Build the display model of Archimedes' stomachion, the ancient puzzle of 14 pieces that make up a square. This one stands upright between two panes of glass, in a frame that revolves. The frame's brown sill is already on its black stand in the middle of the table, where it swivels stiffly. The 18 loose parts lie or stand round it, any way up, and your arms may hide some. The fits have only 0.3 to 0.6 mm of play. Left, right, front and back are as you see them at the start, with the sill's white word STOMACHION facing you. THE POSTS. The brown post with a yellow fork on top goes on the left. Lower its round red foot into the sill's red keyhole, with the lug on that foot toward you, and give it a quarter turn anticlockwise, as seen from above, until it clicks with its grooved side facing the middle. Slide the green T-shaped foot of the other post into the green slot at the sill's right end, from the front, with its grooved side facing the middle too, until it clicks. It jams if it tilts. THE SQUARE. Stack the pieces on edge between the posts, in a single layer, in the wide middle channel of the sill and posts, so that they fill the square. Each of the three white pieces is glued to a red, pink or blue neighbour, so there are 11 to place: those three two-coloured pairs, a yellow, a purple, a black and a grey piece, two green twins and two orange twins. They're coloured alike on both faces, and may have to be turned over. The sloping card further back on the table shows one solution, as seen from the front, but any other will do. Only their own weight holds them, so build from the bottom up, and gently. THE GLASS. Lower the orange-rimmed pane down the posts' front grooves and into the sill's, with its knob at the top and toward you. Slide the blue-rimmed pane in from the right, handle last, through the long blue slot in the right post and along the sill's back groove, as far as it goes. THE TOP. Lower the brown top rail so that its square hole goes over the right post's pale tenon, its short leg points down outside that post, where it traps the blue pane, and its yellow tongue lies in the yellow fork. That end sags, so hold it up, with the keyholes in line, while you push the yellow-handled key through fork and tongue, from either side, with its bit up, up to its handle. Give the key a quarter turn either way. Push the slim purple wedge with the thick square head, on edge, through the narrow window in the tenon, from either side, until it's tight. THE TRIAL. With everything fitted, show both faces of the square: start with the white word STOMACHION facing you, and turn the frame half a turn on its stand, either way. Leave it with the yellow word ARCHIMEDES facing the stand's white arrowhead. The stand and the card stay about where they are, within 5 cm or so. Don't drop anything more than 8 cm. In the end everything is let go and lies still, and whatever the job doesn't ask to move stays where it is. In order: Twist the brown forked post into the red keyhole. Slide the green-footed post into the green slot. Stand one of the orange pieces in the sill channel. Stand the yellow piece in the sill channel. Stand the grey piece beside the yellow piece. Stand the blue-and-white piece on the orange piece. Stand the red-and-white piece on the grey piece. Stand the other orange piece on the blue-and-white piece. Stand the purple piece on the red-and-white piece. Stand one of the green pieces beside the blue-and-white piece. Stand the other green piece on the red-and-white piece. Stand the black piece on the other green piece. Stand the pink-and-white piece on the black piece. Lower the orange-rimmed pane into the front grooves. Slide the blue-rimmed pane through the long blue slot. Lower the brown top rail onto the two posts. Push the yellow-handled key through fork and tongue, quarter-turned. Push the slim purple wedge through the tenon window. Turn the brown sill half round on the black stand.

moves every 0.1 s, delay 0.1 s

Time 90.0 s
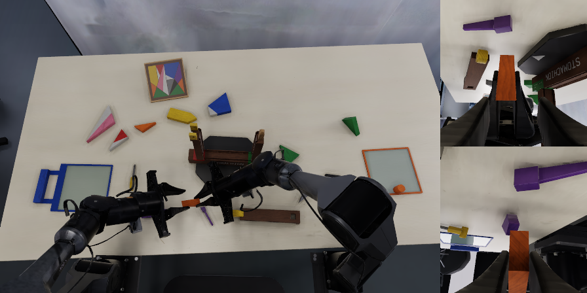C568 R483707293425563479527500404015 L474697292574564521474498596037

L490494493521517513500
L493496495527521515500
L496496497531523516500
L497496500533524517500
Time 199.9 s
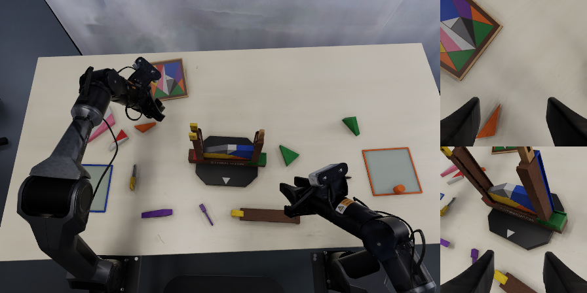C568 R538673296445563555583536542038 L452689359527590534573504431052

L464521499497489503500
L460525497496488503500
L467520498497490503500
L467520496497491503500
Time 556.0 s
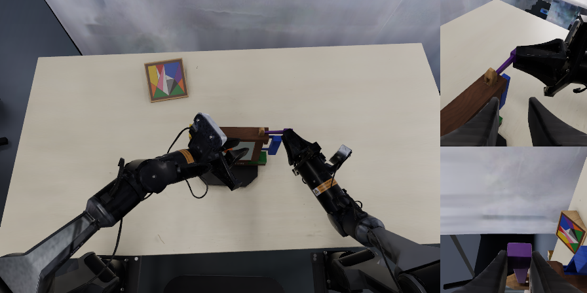C568 R539670327451500587499600499018 L511655313577547544555487418022

R495502501
R495502501
R497501501
hold
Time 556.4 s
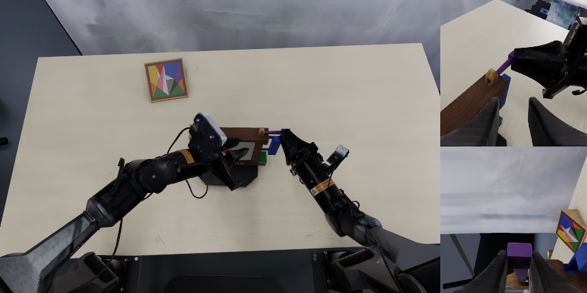C568 R537670327451501587499600499018 L511655313577547544555487418022

R501501501
hold
hold
hold
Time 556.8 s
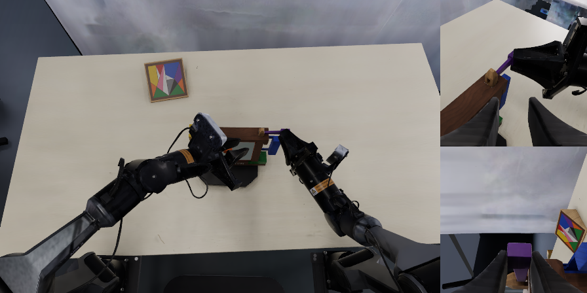C568 R537670327451501587499600498018 L511655313577547544555487418022

hold
hold
hold
R497499500
R493500500
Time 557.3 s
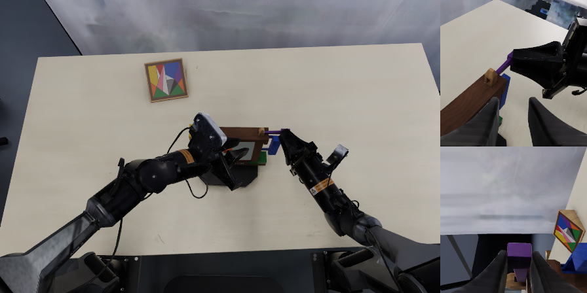C568 R537670328451502587500600498018 L511655313577547544555487418022

R491500501
R492500501500501501490
R492501501
R491501501
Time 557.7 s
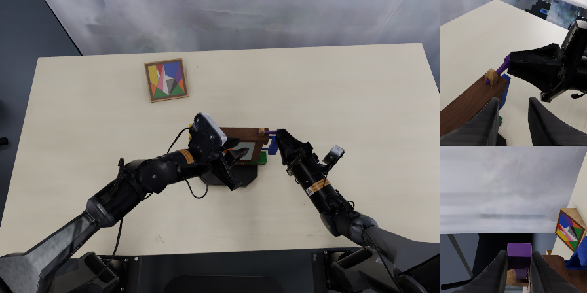C568 R535670327452501587499600498018 L511655313577547544555487418022

R491500502
R490500502
R491500502
R491500501
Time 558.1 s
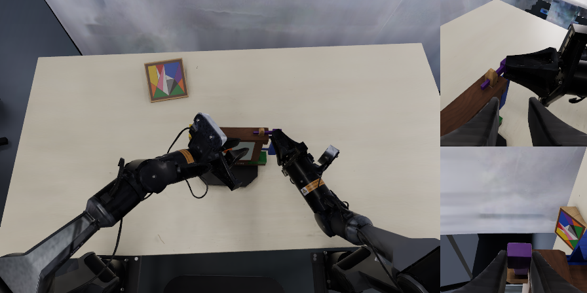C568 R532670328452502588499600497018 L511655313577547544555487418022

R493500501
R493499500
R494499500
R493500500
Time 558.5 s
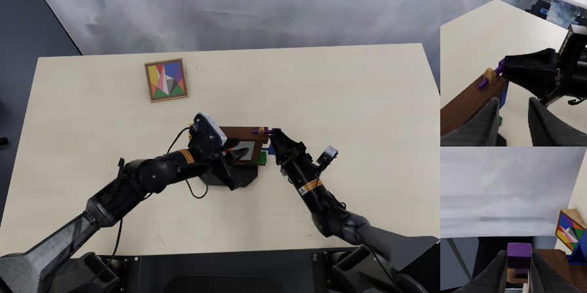C568 R532670328454502589499600497018 L511655313577547544555487418022

R493499500
R493499500
R494499500
R494499500
